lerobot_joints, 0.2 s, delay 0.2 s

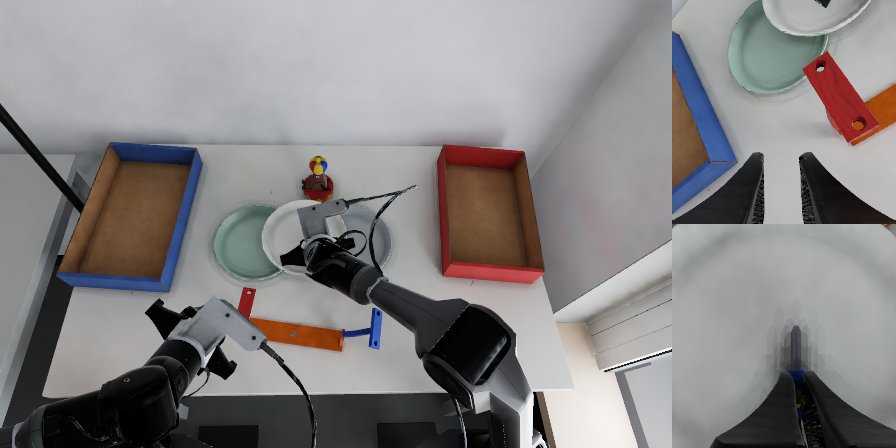R joints 45 120 -82 -28 33 50, 379 23 48, 49 16 -86, 30 -96 -1, 9. L joints -73 50 -41 43 68 -38, 187 181 193, 66 -2 -76, -52 -73 -44, 22. Camera -3 1 850, 48 -3 -87, 1 -100 3
{"right_j1.pos": 45.2, "right_j2.pos": 119.5, "right_j3.pos": -81.8, "right_j4.pos": -28.0, "right_j5.pos": 32.8, "right_j6.pos": 49.7, "right_grip.pos": 10, "left_j1.pos": -72.7, "left_j2.pos": 50.5, "left_j3.pos": -41.5, "left_j4.pos": 42.7, "left_j5.pos": 68.4, "left_j6.pos": -38.4, "left_grip.pos": 24}

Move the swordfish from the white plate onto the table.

{"right_j1.pos": 44.4, "right_j2.pos": 115.9, "right_j3.pos": -83.9, "right_j4.pos": -21.9, "right_j5.pos": 38.1, "right_j6.pos": 41.0, "right_grip.pos": 5, "left_j1.pos": -72.4, "left_j2.pos": 50.4, "left_j3.pos": -42.0, "left_j4.pos": 42.8, "left_j5.pos": 67.2, "left_j6.pos": -38.2, "left_grip.pos": 23}
